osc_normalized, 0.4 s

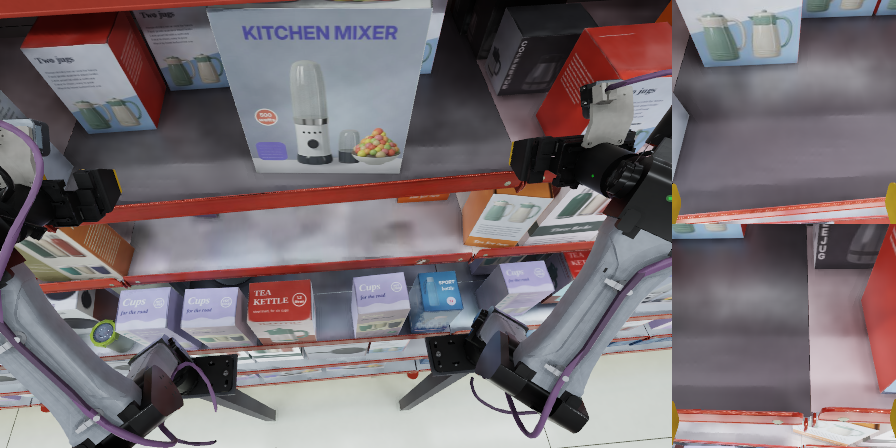R 204 -351 414, 86 6 -51, 5 -100 -3, 93. L 207 346 416, 86 -7 -51, -7 -100 2, 91. Camera -155 -6 840, 51 -3 -86, -8 -100 -2

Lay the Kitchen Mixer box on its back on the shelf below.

[0.184, 0.126, 0.127, 0.123, -0.262, 0.317, -0.82, 0.221, -0.141, 0.146, -0.073, -0.265, -0.302, -0.86]
